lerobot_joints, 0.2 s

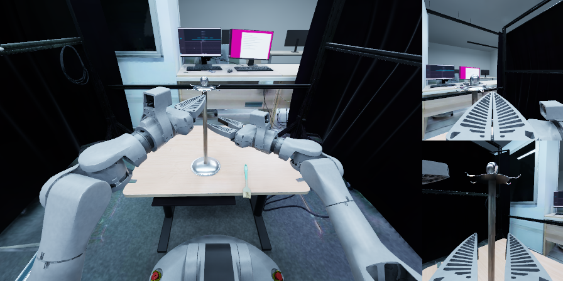R joints -62 -16 -5 -108 19 -24 42, 489 6 254, 62 79 0, 79 -62 0, 59. L joints 79 12 -1 -150 -22 44 -14, 412 53 381, 84 -52 11, -53 -85 0, 0. Base. Camera -121 26 568, 84 0 -55, 0 -100 0
{"right_j1.pos": -61.9, "right_j2.pos": -16.3, "right_j3.pos": -4.5, "right_j4.pos": -108.3, "right_j5.pos": 18.6, "right_j6.pos": -24.5, "right_j7.pos": 41.8, "right_grip.pos": 49, "left_j1.pos": 78.8, "left_j2.pos": 12.2, "left_j3.pos": -1.2, "left_j4.pos": -150.1, "left_j5.pos": -21.6, "left_j6.pos": 43.7, "left_j7.pos": -14.5, "left_grip.pos": 0, "forward.pos": 0.0, "left.pos": 0.0, "turn_left.pos": 0.0}

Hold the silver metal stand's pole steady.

{"right_j1.pos": -61.6, "right_j2.pos": -16.2, "right_j3.pos": -4.9, "right_j4.pos": -108.1, "right_j5.pos": 18.6, "right_j6.pos": -24.5, "right_j7.pos": 41.8, "right_grip.pos": 31, "left_j1.pos": 78.6, "left_j2.pos": 12.2, "left_j3.pos": -0.9, "left_j4.pos": -149.9, "left_j5.pos": -21.6, "left_j6.pos": 43.7, "left_j7.pos": -14.3, "left_grip.pos": 0, "forward.pos": 0.0, "left.pos": 0.0, "turn_left.pos": 0.0}
